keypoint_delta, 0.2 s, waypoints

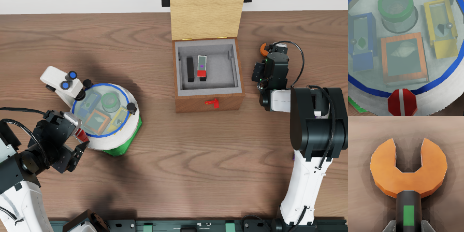R 301 898 524, 17 56 81, 98 0 -21, 15. L -263 697 211, 30 72 63, 81 16 -57, 75. Camera 914, -2 94 35, 100 2 0

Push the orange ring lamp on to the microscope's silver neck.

R500464487508499498479499505 L500500500504501497496499503
